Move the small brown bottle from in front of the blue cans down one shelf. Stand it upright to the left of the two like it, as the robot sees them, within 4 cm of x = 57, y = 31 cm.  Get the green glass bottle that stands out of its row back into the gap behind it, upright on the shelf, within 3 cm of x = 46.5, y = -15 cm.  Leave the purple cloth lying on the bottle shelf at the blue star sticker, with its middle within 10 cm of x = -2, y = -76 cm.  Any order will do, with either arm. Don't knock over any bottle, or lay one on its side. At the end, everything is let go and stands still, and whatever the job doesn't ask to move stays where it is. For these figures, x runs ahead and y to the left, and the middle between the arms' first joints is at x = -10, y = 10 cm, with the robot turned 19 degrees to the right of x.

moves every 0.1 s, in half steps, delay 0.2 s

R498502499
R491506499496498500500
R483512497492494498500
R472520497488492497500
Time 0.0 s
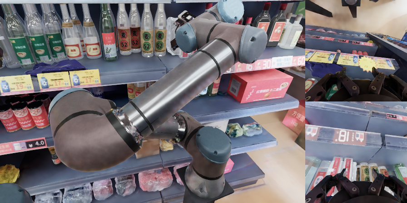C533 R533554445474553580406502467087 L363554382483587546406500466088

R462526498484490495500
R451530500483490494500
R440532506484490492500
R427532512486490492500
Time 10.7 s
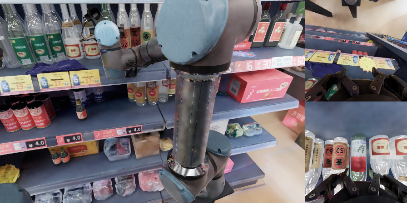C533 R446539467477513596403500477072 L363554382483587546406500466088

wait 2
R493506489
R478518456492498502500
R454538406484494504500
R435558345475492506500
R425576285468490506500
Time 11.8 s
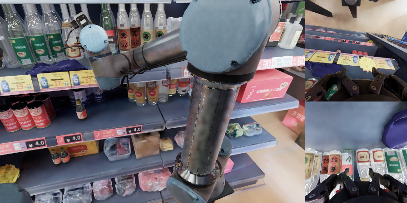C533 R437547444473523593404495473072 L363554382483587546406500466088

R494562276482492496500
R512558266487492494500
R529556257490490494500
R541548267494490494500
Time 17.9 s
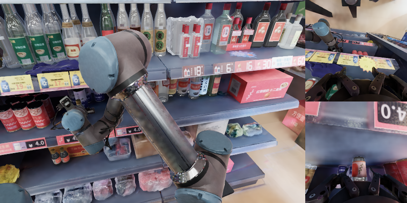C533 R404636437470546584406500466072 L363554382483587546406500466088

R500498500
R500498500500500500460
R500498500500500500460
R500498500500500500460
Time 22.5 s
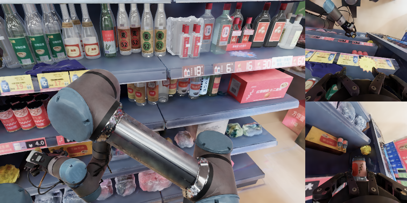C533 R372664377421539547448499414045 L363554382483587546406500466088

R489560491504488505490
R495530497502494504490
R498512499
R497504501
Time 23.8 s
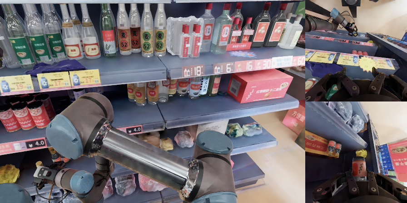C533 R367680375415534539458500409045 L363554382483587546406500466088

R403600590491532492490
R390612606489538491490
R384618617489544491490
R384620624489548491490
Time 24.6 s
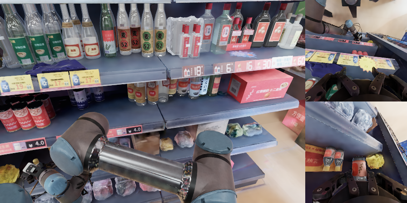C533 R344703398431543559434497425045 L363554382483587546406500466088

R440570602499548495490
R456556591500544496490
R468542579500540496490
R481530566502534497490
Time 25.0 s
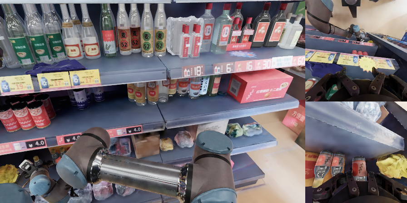C533 R334714411446545571420498440045 L363554382483587546406500466088

R489520552502528497490
R494514536502520497490
R498508522501514498490
R500504512501508498490
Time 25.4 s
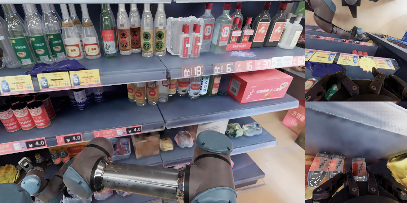C533 R331718420458546578412499453045 L363554382483587546406500466088

R501502505
hold
hold
R500510500
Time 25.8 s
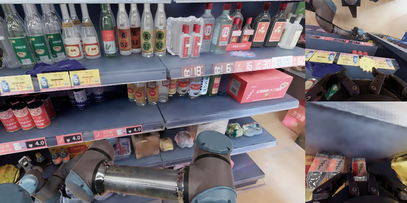C533 R330719422461546580410500457045 L363554382483587546406500466088

R501518498
R501518498
R499514497
R499510497500500500514
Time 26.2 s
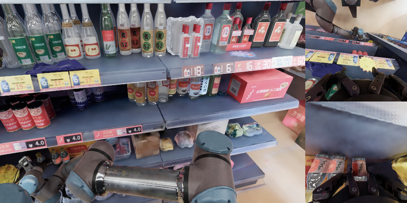C533 R331720422462546580410500457045 L363554382483587546406500466088

R498506499500500500511
R498504499500500500511
R500502500500500500511
R509484477500498500511
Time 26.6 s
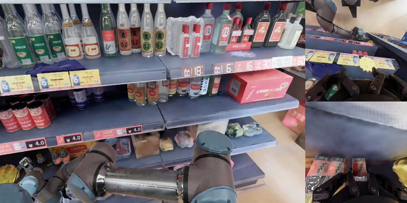C533 R331721422462546581410500457045 L363554382483587546406500466088

R519468458
R528450440
R531432430
R526446443
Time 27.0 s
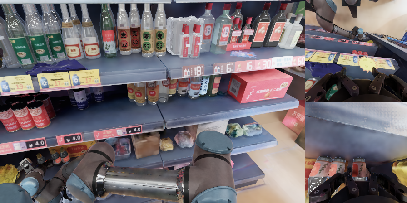C533 R332721420462546580410501457055 L363554382483587546406500466088

R520460460
R511474478
R505482489
R500488496
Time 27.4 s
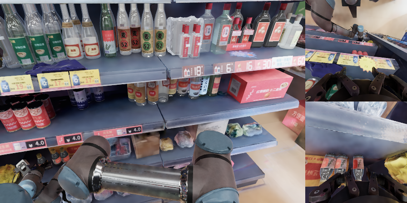C533 R335715413462546580410501457055 L363554382483587546406500466088

R499490497
R498492499
R499494502
hold
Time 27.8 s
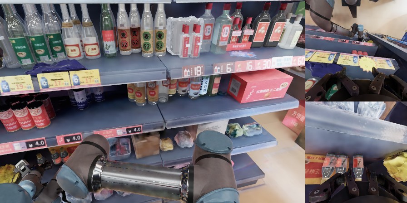C533 R335714412462546580410501457055 L363554382483587546406500466088

hold
hold
hold
hold
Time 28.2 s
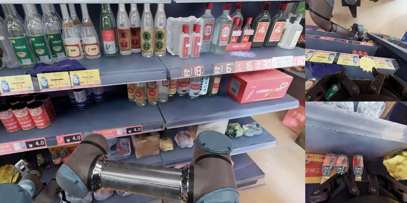C533 R335713412461546580410500457055 L363554382483587546406500466088

R526480481503488502504
R551458459509476505500
R582430435514462508509
R604408418517452510509
R618396406519444514513
R595414425516456512511
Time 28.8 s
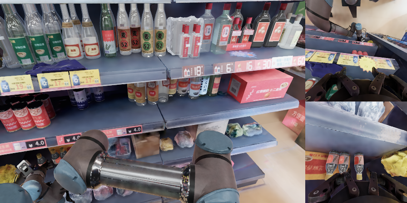C533 R340709408454543578414500449059 L363554382483587546406500466088

R599410422516454512508
R604408418515452514511
R614400410516446517508
R591418427512458515509
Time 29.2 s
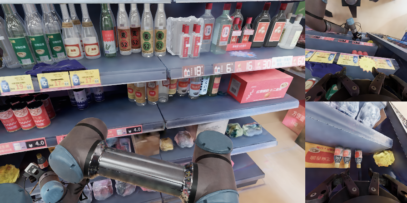C533 R352698399437535569426500433069 L363554382483587546406500466088

R597410426512458515509
R601404423511458513507
R607386425509460512508
R614370424507464511506
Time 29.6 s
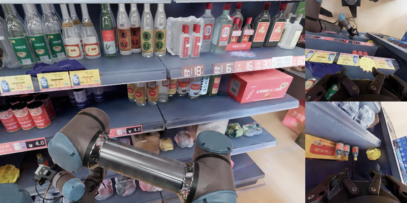C533 R364688389422527557441500420077 L363554382483587546406500466088

R588394444505474508506
R586384452502482504506
R584376458500490500500
R587358464498498496500
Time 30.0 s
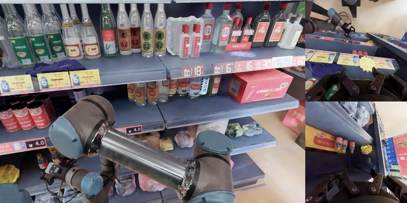C533 R376674381414521546453500412083 L363554382483587546406500466088

R591342469497504493500
R572374478497506493500
R569370483496512491500
R567362490495516490500
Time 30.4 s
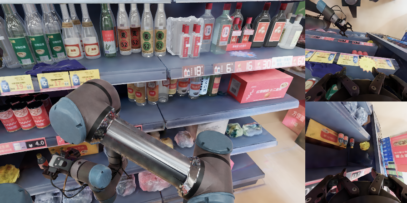C533 R386658377413522544455500411085 L363554382483587546406500466088

R570346493492524486500
R574332498489528484500
R559368499491524488500
R561364500489524487500
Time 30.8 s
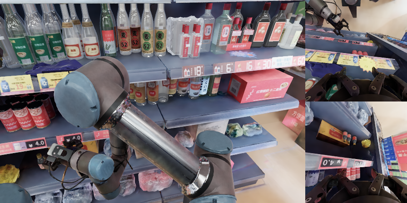C533 R394641376417527549450500414085 L363554382483587546406500466088

R563360501491526485500
R567344501489530484500
R573330503487532483500
R558368500489526487500
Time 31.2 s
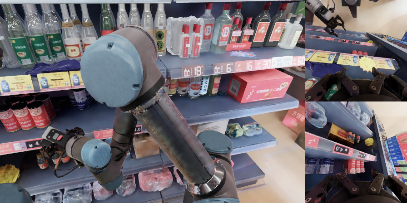C533 R401623376424534556441500420085 L363554382483587546406500466088

R562364503488526488500
R562358505487528487500
R565342512487530487500
R568328518485532486500
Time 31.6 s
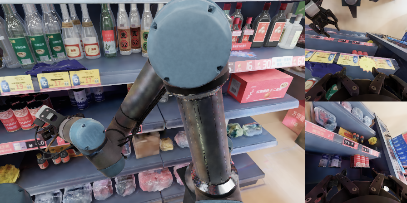C533 R408605376434541563431500427085 L363554382483587546406500466088

R556364516487524490500
R553362528486524492500
R553358540486524492500
R549356570487524494500
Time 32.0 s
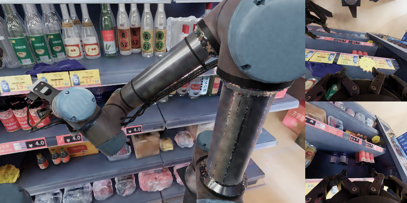C533 R415587378444548567423500436085 L363554382483587546406500466088

R545354595486522496500
R533390581489516498500
R526398600491514499500
R520404613490512501500
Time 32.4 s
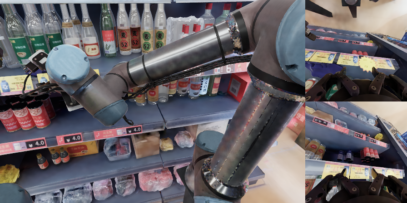C533 R421570385452553569417499444085 L363554382483587546406500466088

R517404625492512502500
R517404630492512502500
R512428599495508501500
R509452566495506501500
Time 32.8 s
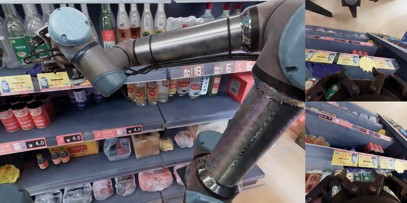C533 R423558398455556570414496448085 L363554382483587546406500466088

R505474538
R503486518
R502494508
R501498503
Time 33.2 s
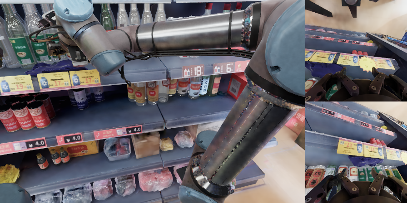C533 R425551408457557570413494451085 L363554382483587546406500466088

hold
hold
hold
hold
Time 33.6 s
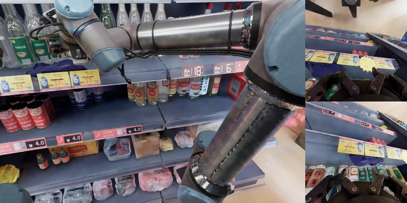C533 R425551409457558570413494451085 L363554382483587546406500466088

R473536537490502496500
R431604613469506490500
R415642654456510487500
R427626638462508489500
R452594602472506492500
R475556560484504495500
R488530530492502498500
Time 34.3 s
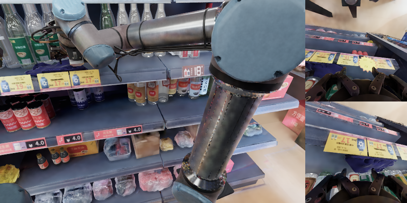C533 R416563423462568562411492455085 L363554382483587546406500466088

R494514513
R499508506
R499504502
hold
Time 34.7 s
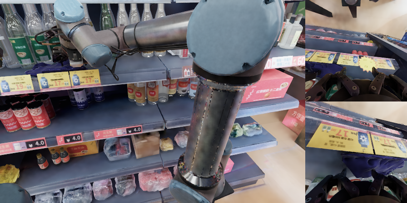C533 R414568428463572559411491456085 L363554382483587546406500466088

hold
hold
R504498498500500500460
R508498498500500500460
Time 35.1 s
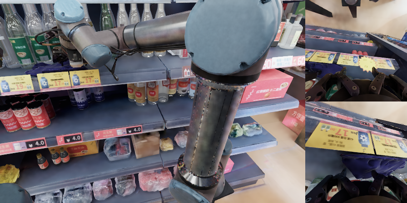C533 R414569428464572559410491456085 L363554382483587546406500466088

R513498498500500500460
R515498498
R517502499500500500460
R517504499500500500460
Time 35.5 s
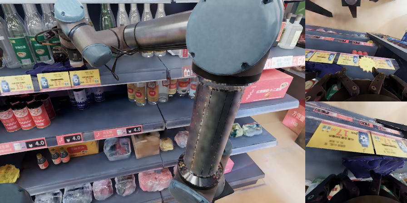C533 R415568428464572559410490457069 L363554382483587546406500466088

R515506498500500500460
R517506499500500500460
R517506499498500499460
R515508498498500499471
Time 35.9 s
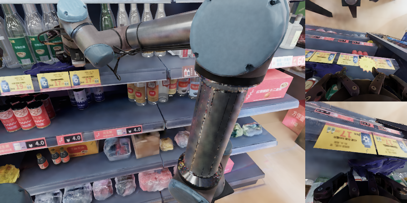C533 R417568428463572559410490457035 L363554382483587546406500466088

R515512498497498498483
R517512499498500496485
R535496505507496500485
R550474510517492503486
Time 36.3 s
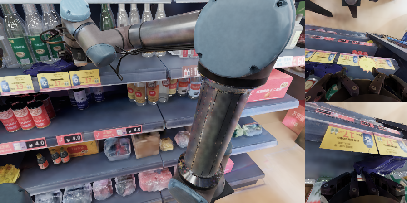C533 R418567428463571560411489457014 L363554382483587546406500466088

R571456515526488507490
R583440518531484510488
R587426518537482513490
R591420520540482515490
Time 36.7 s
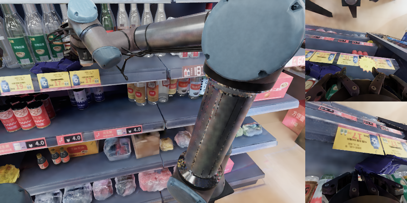C533 R423565429460568562412491454010 L363554382483587546406500466088

R587424518540482515490
R586426517538484514490
R563446513530488509490
R542462507520492505490
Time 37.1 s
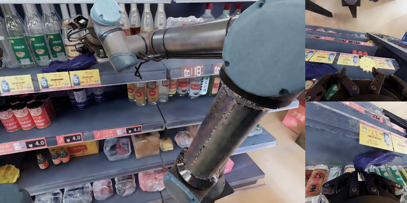C533 R434556432452555568416494446010 L363554382483587546406500466088

R524478503512496503490
R513490501506498501490
R506494501
R504498500
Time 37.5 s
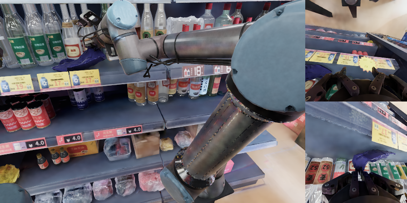C533 R440551433448546571418497442010 L363554382483587546406500466088

hold
hold
hold
R503502502
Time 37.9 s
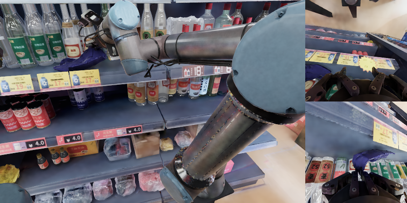C533 R440550433447546572419497442010 L363554382483587546406500466088

R518504513499500495490
R541508525497498489490
R569514537494498482490
R599520549491498476490
R628524552489496472490
R650528550484496472490
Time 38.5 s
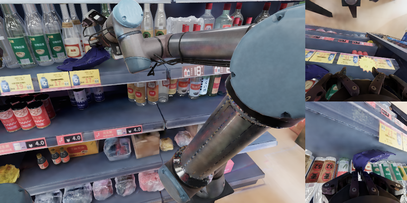C533 R445551436449548571419500442009 L363554382483587546406500466088

R669530542482494472490
R679530530480494476490
R682528513479494480490
R678526496481494486490
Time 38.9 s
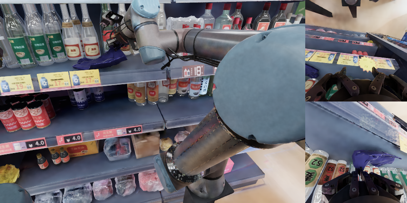C533 R462554442454558567420506440009 L363554382483587546406500466088

R666520482483494494490
R649514471487496502490
R630506464492498509490
R609498464499500513490
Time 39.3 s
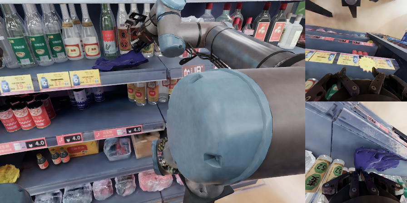C533 R484557443457566561422507437009 L363554382483587546406500466088

R590492468504502516490
R573486477509506520490
R559480484514508520490
R546478493516510519490
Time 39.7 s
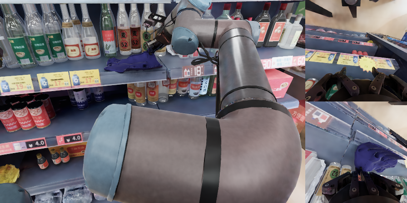C533 R498557439453565560423502437009 L363554382483587546406500466088

R536478499518510516490
R529480502516510512490
R520486503513508510490
R512490503507506507490
